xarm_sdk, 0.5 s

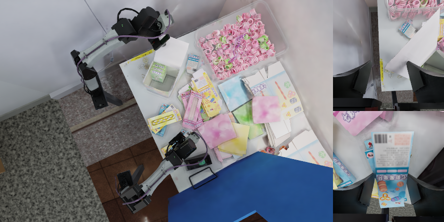R 380 -162 49, 38 18 -91, 43 -90 0, 76. L 457 400 279, 70 4 -71, 6 -100 1, 87. Camera 339 -25 1284, 2 6 -100, 94 -33 0
right.set_servo_cartesian([380.5, -162.0, 49.1, 180.0, -25.0, 25.6])
right.set_gripper_position(742)
left.set_servo_cartesian([457.3, 400.1, 278.9, 179.2, -44.8, 4.0])
left.set_gripper_position(850)

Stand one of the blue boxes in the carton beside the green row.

right.set_servo_cartesian([382.5, -161.0, 51.2, 179.8, -24.9, 25.6])
right.set_gripper_position(648)
left.set_servo_cartesian([405.7, 389.6, 323.5, 191.9, -48.9, -9.0])
left.set_gripper_position(483)
